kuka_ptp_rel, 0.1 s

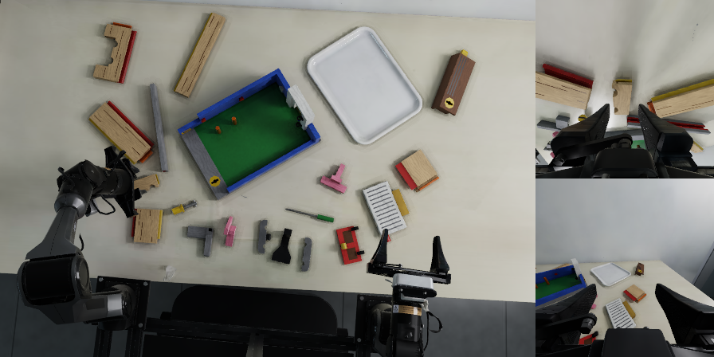R joints -3 0 0 -1 15 1, 182 -314 196, 99 -7 -14, -7 -100 0, 100. L joints 12 98 -43 -28 41 -82, 276 293 42, 13 -26 -96, 91 41 1, 49. Camera 127 -26 1315, 14 1 -99, 7 -100 0

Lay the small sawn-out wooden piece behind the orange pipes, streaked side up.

L: PTP_REL {A1 -0.09, A2 0.48, A3 0.07, A4 -0.35, A5 -0.50, A6 0.35}
L: GRIP(49.3)
